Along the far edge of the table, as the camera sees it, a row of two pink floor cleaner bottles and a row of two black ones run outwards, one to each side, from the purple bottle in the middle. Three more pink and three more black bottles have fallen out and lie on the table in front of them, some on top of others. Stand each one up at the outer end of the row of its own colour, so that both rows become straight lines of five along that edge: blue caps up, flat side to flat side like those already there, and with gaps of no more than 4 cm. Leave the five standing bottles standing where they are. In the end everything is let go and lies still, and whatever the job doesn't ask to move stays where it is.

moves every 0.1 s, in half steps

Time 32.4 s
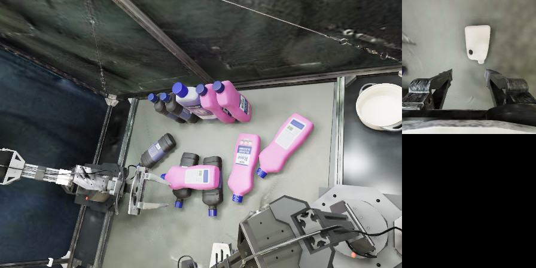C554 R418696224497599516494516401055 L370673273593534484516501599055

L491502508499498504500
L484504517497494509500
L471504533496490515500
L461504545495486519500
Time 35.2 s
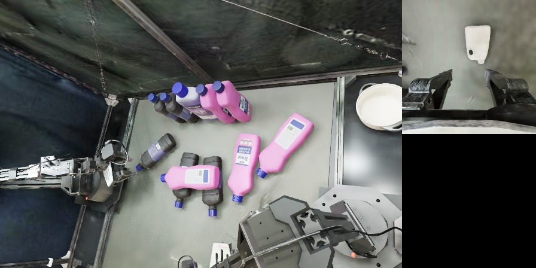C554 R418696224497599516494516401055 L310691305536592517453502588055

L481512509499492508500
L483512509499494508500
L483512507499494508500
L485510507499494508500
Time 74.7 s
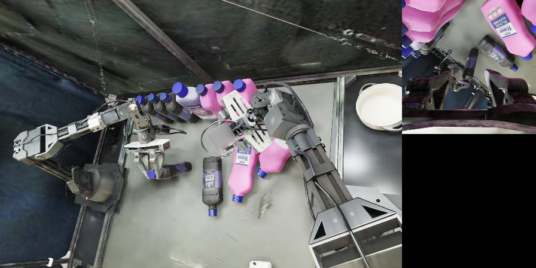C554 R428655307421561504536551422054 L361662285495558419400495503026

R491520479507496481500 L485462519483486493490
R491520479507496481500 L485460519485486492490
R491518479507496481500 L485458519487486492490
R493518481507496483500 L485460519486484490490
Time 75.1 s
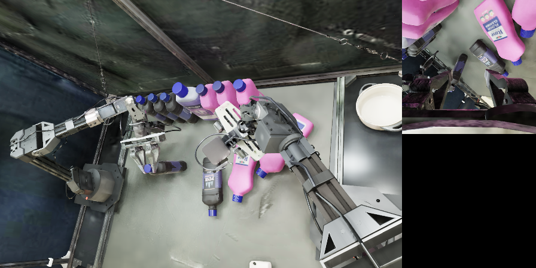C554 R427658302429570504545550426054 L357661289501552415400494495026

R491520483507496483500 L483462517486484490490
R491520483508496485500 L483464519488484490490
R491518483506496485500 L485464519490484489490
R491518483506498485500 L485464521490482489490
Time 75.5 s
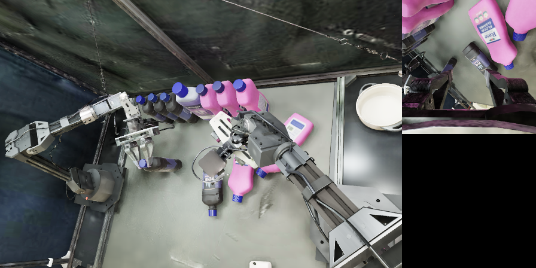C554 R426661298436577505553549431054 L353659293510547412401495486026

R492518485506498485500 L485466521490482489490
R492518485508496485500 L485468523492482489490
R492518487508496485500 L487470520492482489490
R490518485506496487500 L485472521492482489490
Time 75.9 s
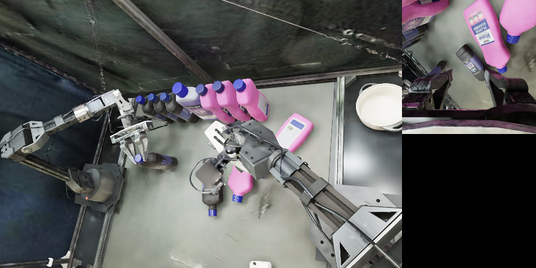C554 R425663295443582507560547435054 L350658297519544412403495476026

R490518487506496487500 L485472521492482489490
R490518487506498487500 L485472523492482489490
R492520487506498487500 L487474522494482489490
R490520489506496487500 L487476522494482491490
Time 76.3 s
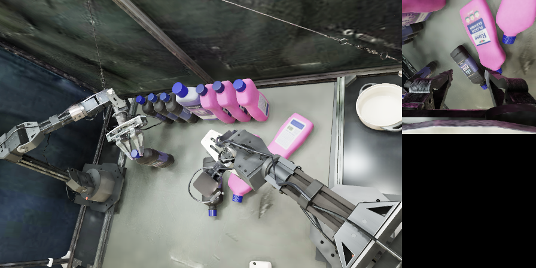C554 R424666292449586509565545439054 L346657302529540413406495466026

R492522487506496487500 L488476524494482491490
R490520487506496487500 L486476525496484490490
R490520489506496489500 L488476526496482490490
R490522489506496489500 L488478526496482490490
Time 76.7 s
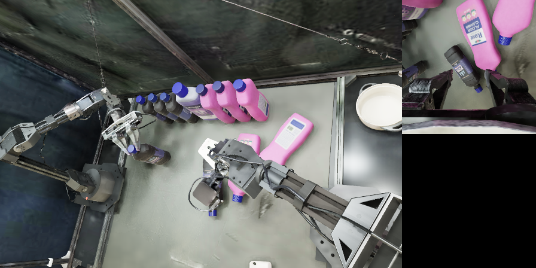C554 R423668289455589511570543443054 L342657306537539416410495458026

R490520489506496489500 L488478526498482490490
R490522487506496487500 L488480526498482490490
R492522489506496487500 L488480526498482490490
R490520489506496489500 L488480526498482490490
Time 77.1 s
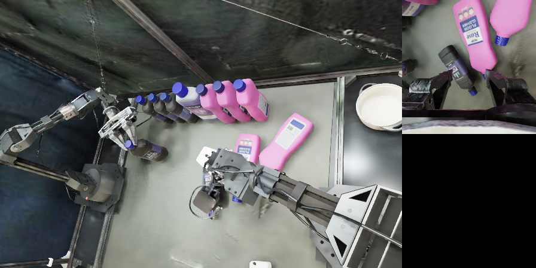C554 R423671286462591514575540447054 L339657311546538420414496449026

R490518489506496489500 L488480528499484492490
R490518489506496489500 L488482528499484492490
R488518490507496491500 L488482528499482492490
R488516490507496491500 L488482528499482492490
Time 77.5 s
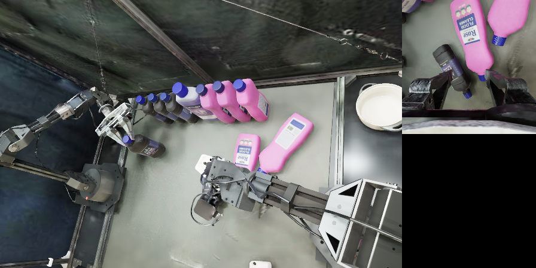C554 R422674284467593516579537451054 L336657316553537424419496441026

R488518490507498491500 L491480530501482492490
R488518490507498491500 L491482530501484492490
R488518490507496491500 L491482530501482492490
R488516490507494491500 L491484532501482492490
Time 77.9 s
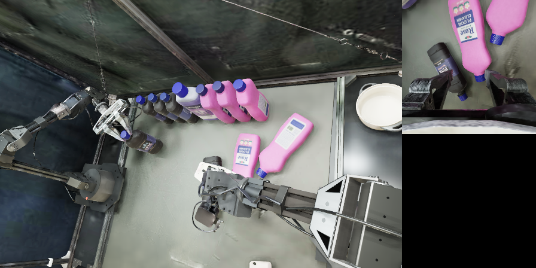C554 R421677281472594519582534454054 L333657321560537430425496434026

R487516492507496491500 L491484534501482492490
R486516490507496491500 L493484532501482492490
R484516490507496493500 L493482532501482492490
R484514490507496493500 L493482532501482494490
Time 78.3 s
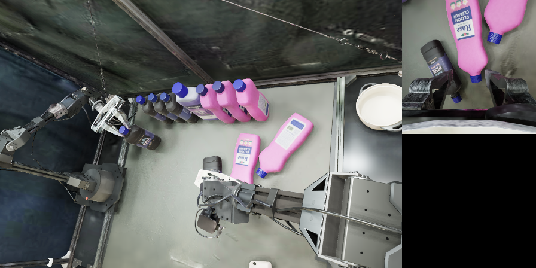C554 R421681279477595522586530458054 L330657326567537436432496427026

R484514490507496493500 L493484534501482494490
R484512490507496493500 L494484535501482494490
R482512491507496495500 L496484535501480492490
R484514490507496493500 L496484535501480492490
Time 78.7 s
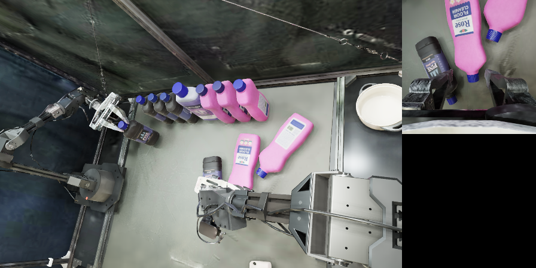C554 R420683277482595525588527461054 L328657332573537443439497420026

R484514490507496493500 L494484535501480494490
R484514490505496493500 L496484537501480494490
R482514491505496495500 L500484538501480494490
R482514491507494495500 L500482538501480494490
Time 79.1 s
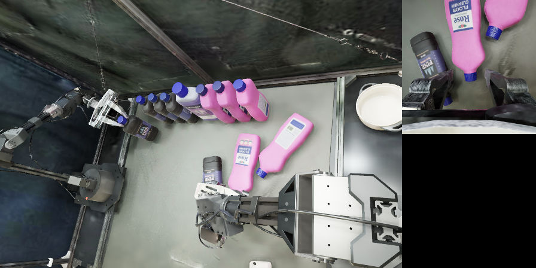C554 R419686275486595528591524465054 L327658337579538451448497415026

R484514490507494495500 L500482538501480494490
R484514490507496495500 L501484540501480494490
R484514490505496495500 L504484540501480494490
R484514490505496495500 L506484539501480494490
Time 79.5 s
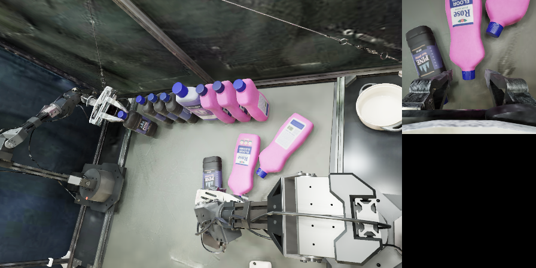C554 R419689273489595531593521468054 L326658343583538459457497410026

R484512490505496495500 L508484539501482494490
R485510492505496495500 L508484537501482494490
R487510492506496497500 L507484533501484492490
R487508494 L507484533501484492490
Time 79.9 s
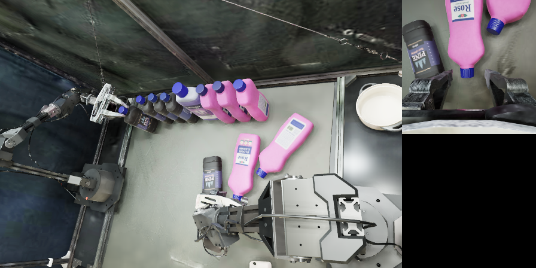C554 R418691271492594533594518471054 L327658348586538467465498406026

R487506496504498499500 L508484527501488494490
R487506496 L508486525499488494490
R487506496502498498500 L508486525499488494490
R487506496 L508484527501488494490
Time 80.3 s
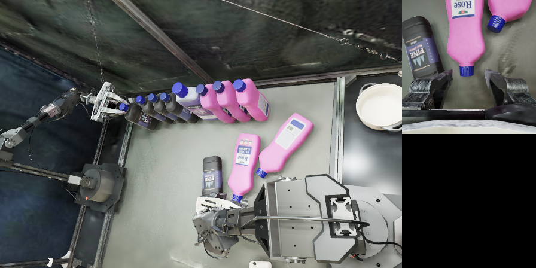C554 R418692270493594534595517472054 L327658351588538472470498405026

R488506498504498499500 L508486523499490494490
R488504498 L508484523501490494490
R487504496502498500500 L508484523501490492490
R487504496 L508484523501490492490
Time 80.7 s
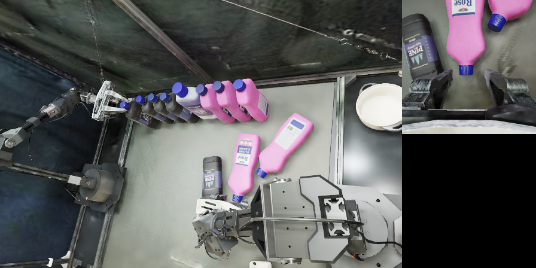C554 R417693269494594535595516474054 L328658353589538475474498403026

R488504498502498500500 L508486523499490494490
R487504496 L507486521499490494490
R487504496504498499500 L508486523499490494490
R488504498 L508486523501492494490
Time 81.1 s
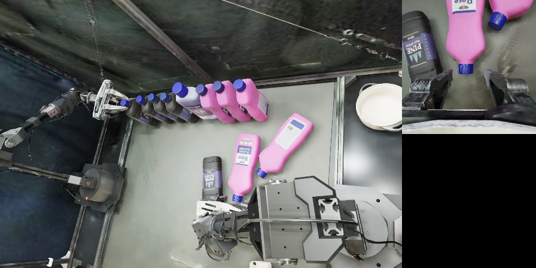C554 R417694269495593536596515475054 L328658355590538479478498403026

R488504498 L507486521499492494490
R488504498502500500500 L508486523499490494490
R487504496 L508484523501490492490
R489502498 L507484521501492492490
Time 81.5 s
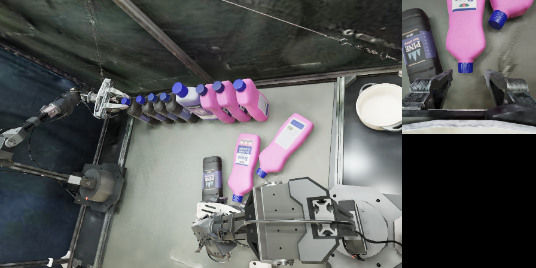C554 R417695268495593536596514475054 L328658357591538482481498402026

R490500500 L507484515501494494490
R490500500 L504484513501496494490
R488500500 L506484511501496494490
R490500502 L506484509501498494490
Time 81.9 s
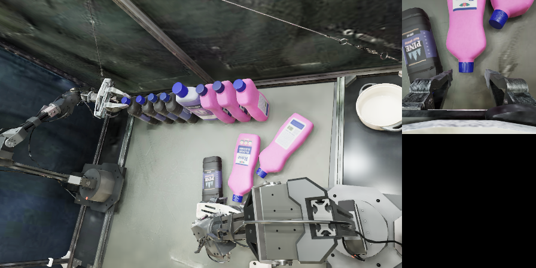C554 R417695268495593537596514475054 L328658357591538483482498402026

R492500499 L506484509501498494490
R496498501 L503486508
L503490506
L501494504
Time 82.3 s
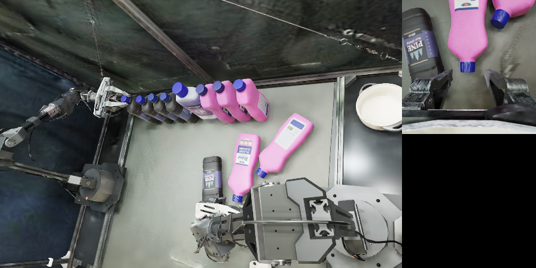C554 R416695268495593537596515475054 L329657358592536484483498401026

L501496504
hold
hold
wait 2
R498508502 L502502498
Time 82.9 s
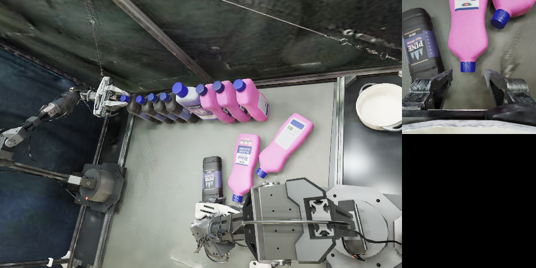C554 R416695268495593537596515476054 L329656359592536484483499401026

R499514504 L501506496500498498490
R499520506 L501508496
R502518510 L501510494498500498490
R504518510 L501512494
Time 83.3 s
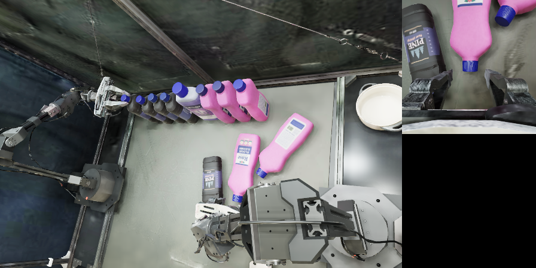C554 R414697268493593537596516477054 L329657359593535485484499401026

R508520511 L501512492
R508520513 L501512492498500498490
R510518513 L501512492
R512518512 L501512492
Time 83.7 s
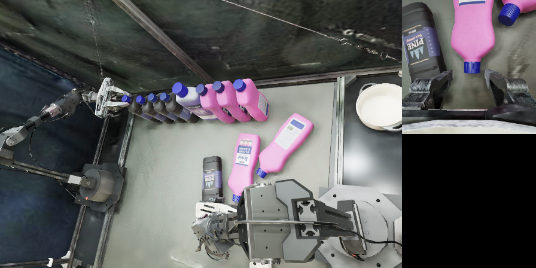C554 R413698269493593537596517477054 L330658359593534485484499401026

R512518510 L499512492
R512516510 L501512492
R511516508 L501512492
R512516510 L499512494
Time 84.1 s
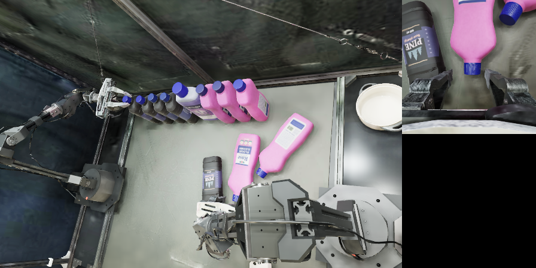C554 R413700269493593537596517477054 L330658358593533484484499401026

R512518512 L501512494
R512518510 L499514494
R512518510 L499514494
R512518510 L499514494
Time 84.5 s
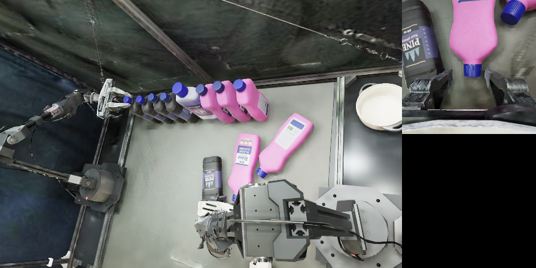C554 R413702270493593537596517477054 L330659358593533484484499401026

R512518510 L499514494
R514514510 L501512494
R514512510 L499510494
R513508508 L499508492
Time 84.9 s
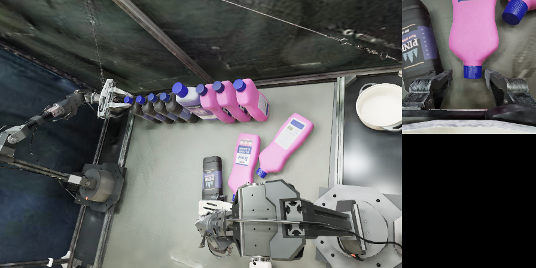C554 R413703271493593537596517477054 L330660358593533485484499401026

R513508506 L499506492
R513508506 L499506492
R513508506 L499504496
R511506504 L499504496
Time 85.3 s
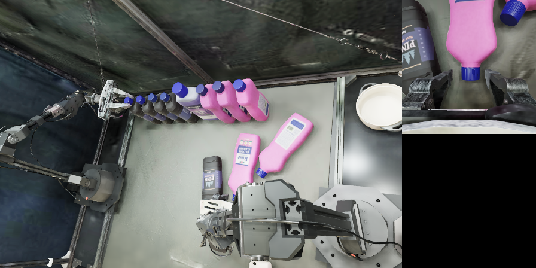C554 R414704271494593537596516476054 L330660358593533485484499401026

R507504503 L499504496
R502502502 L499504496
L499504496
L499504496
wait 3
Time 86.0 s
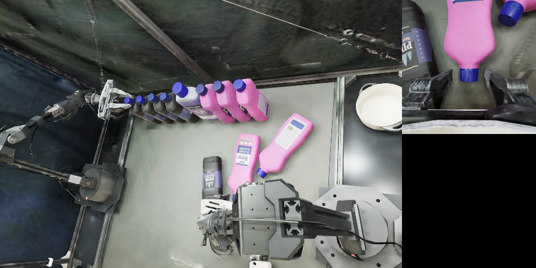C554 R415704271495593537596515476054 L330660358593533485484499401026

R500500500502500498460 L500500498500500500529
R500498500502498500460 L500502498500500500529
R500498500502500500460 L500500500500500500523
R500498498500500500471 L500498502500500500506
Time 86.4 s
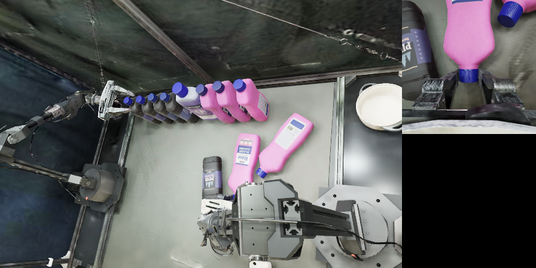C554 R415704272495593537596515476030 L329661357593533484484498401053

R500498500500500500471
R498498500500498500471
hold
R500488500494500501490 L504494501
R498476500487500504490 L506492501502500500500
R496464503483502507490 L508488501
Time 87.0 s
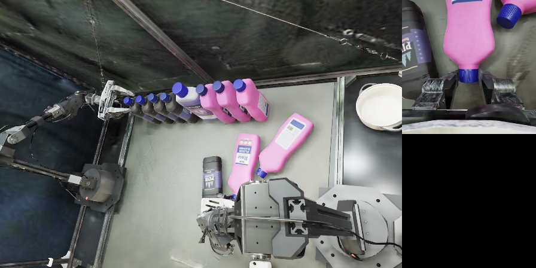C554 R416703271495594533596513476030 L330661357593534484484499401054

R495460505481504509490 L510484500506502501500
R493460505481504509490 L512484498507502503500
R491458508481504509490 L512482496507504503500
R489458508481504509490 L510486496507504503500
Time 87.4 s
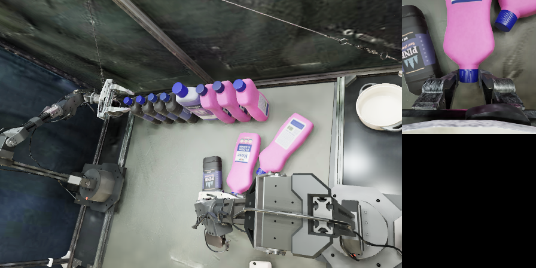C554 R416697272493597522596512475030 L331659357592535484482502402054

R489458508481506509490 L512484496507504503500
R489458508482506511490 L511486494507504503500
R489456510482506511490 L513484490509506505500
R490456512482504511490 L513484490509506505500
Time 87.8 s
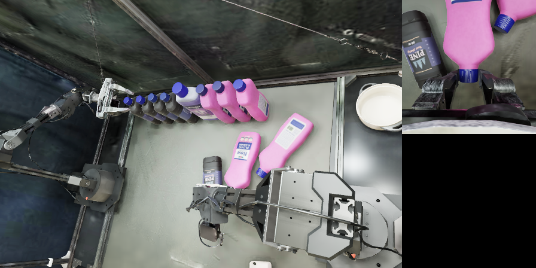C554 R416692273490599512595512472030 L333657355591538483480505402054

R490458512481504509490 L513482490509504505500
R490458512481504509490 L513484490509504505500
R490458514481506509490 L512484486509506507500
R490458516482506511490 L514486484509506507500
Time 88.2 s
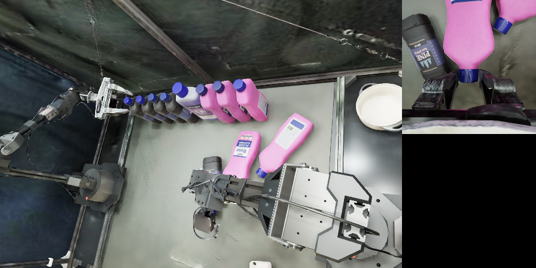C554 R416687275488599501595512470030 L335655353589542482477509403054

R490458516482506511490 L515486481511508506500
R490458516481506509490 L514486484511506506500
R490458516483504509490 L514486484509506507500
R491458518482504511490 L515488479510506509500
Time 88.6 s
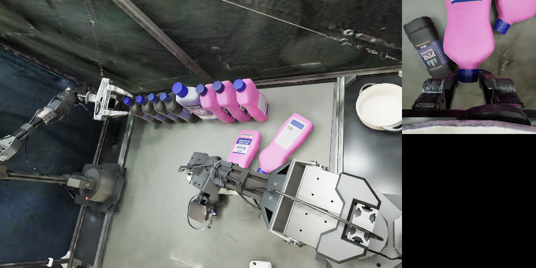C554 R416682277485598490594511468030 L337653349587546481473513405054

R491458520482506511490 L517490477511508508500
R491458520482506511490 L517492477511508508500
R491460520481506509490 L517492477511508508500
R491460520481504509490 L515492477511508508500
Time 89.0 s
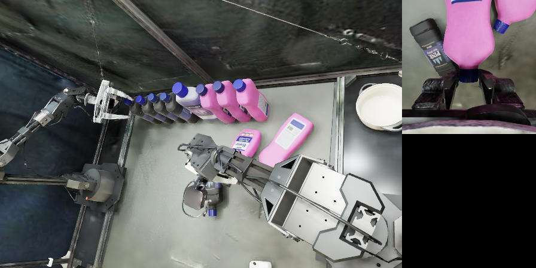C554 R417676281481596480593511464030 L339652345583551480467517407054

R491462520481504509490 L517494477511508508500
R491464522481506509490 L516496475512508510500
R491466522482506511490 L518498475512508510500
R491466522482504511490 L518498475512508510500
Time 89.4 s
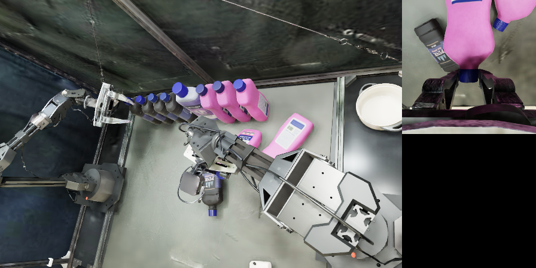C554 R417672284477593470592510461030 L341652340579558479461520410054

R491466522481504509490 L518498475511508508500
R491468522481504509490 L518498475511508508500
R491468522482504511490 L518500475512508510500
R491470522482504511490 L518500475512508510500
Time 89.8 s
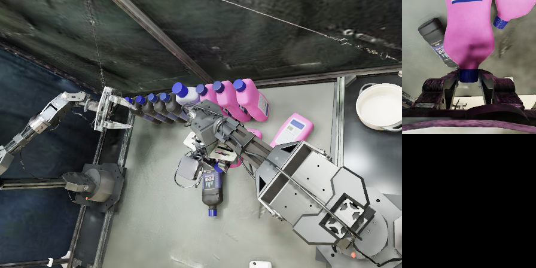C554 R417668287473588461590509458030 L344652334575563479456523413054

R493470521483504509490 L518502475512508510500
R491470520483504509490 L518502475512508510500
R493472519484504511490 L518502475512508510500
R493472519482504511490 L519504477512508510500
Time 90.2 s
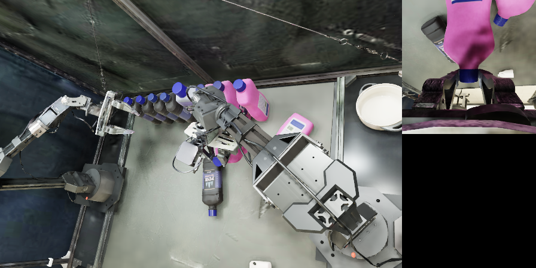C554 R418665291470583453589507455030 L347653329569569479450525417054

R493472519482504511490 L518506475512510510500
R493474519484504511490 L519504477511510508500
R493472517484504511490 L519502477511508508500
R493474517484504511490 L519504477511508508500
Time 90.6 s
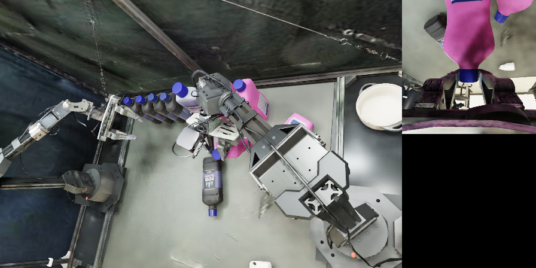C554 R418662294466577446588506452030 L349654324564574479444526421054

R493474517484504511490 L521504478514508510500
R495476517484504511490 L520504476512508510500
R494476515484504513490 L521506478512508510500
R494478515484504511490 L519508479512508510500
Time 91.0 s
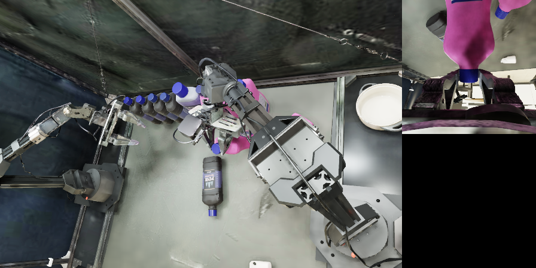C554 R419660297461571441586505449030 L352655319558579481439527425054

R494474515485504510490 L519512481512508510500
R496472515485504510490 L521512478512508510500
R496472515487506510490 L523512478512508510500
R497470517488506512490 L523512478512510510500
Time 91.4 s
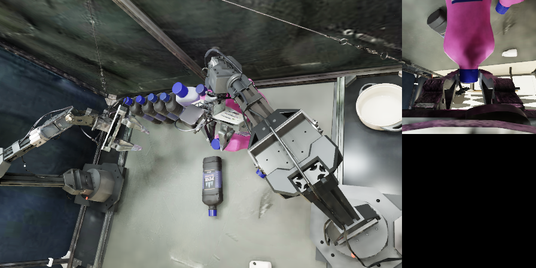C554 R420658299458564436585503447030 L354657314553583483434527430054

R499468518490508512490 L523512478512510510500
R497466519490508512490 L521514478512508510500
R499464520490510512490 L521514478512508510500
R501464520491510510490 L523514480512508510500
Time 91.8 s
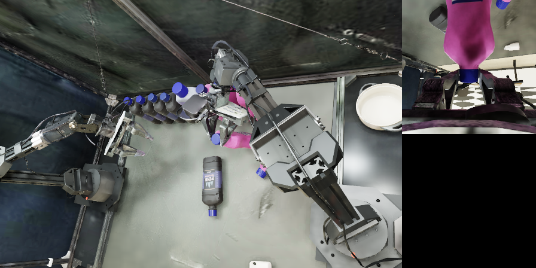C554 R421655302453559434582502443030 L357659310547587485429527435054

R501462518491510510490 L523514480512508510500
R503462518494510511490 L523514478512510510500
R503462518494512511490 L523512478512510510500
R503462518494512511490 L521512478512510510500
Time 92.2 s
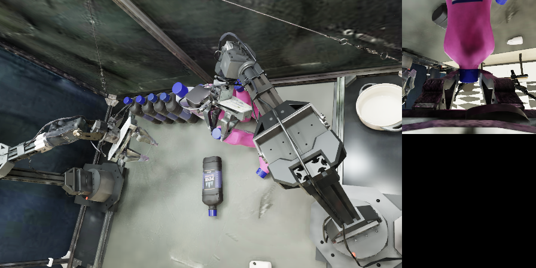C554 R423652305448555435579501438030 L360660305540591488424526440054

R505460515494512511490 L521512478513508508500
R506458513496512511490 L523514478513508508500
R506458513496512511490 L525514478512510510500
R508458511498514511490 L523514478512510510500
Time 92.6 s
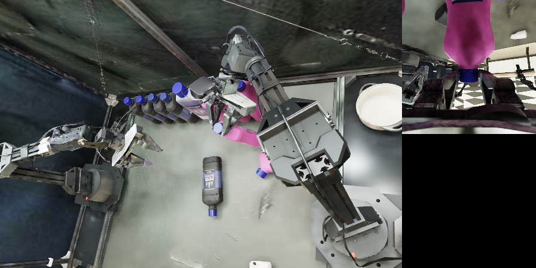C554 R425650307443551436574499433030 L363663301535593491420524445054

R510456509498514512490 L521514478512508510500
R511456508498514512490 L523512478513508508500
R511458508498514511490 L523514480513508508500
R515460504498514511490 L523514478511510508500
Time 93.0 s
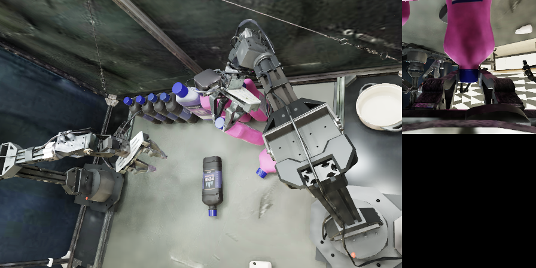C554 R427647309437548439569500428030 L366665296529596495417523450054

R515462504498516511490 L523514478511510508500
R515462504498516511490 L523514478511508508500
R515464506498516511490 L523514478513508508500
R515464506498516512490 L523514478512508510500
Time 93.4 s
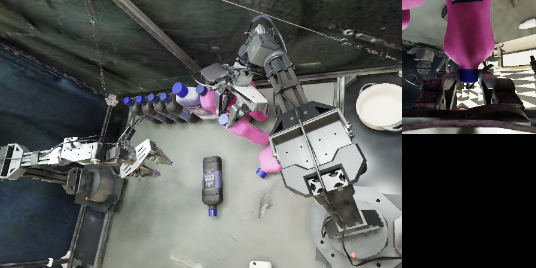C554 R431645310431545444563499422030 L369667292523597499413521455054

R517466505500516510490 L523514478511510508500
R517468503500518510490 L523514478511508508500
R517468503500518510490 L523514478511508508500
R517468505500518510490 L523514478513510508500
